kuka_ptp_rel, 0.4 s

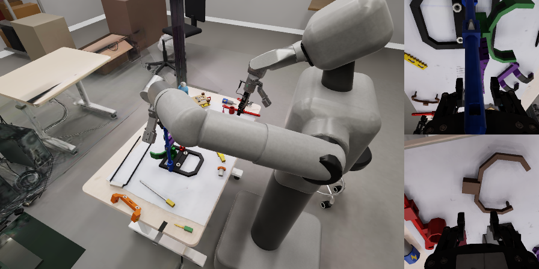R joints 90 85 -115 -107 -51 -46 33, 332 -367 85, 15 14 -98, 11 98 16, 33. L joints -104 16 119 -64 125 -35 58, 517 54 208, 2 -25 -97, 100 6 0, 35. Camera 95 614 844, 32 -65 -69, -90 -44 0

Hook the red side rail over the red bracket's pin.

R: PTP_REL {A1 0.07, A2 -0.58, A3 -0.13, A4 7.19, A5 -6.60, A6 -9.87, A7 -4.40}
R: GRIP(33.9)
L: GRIP(35.3)
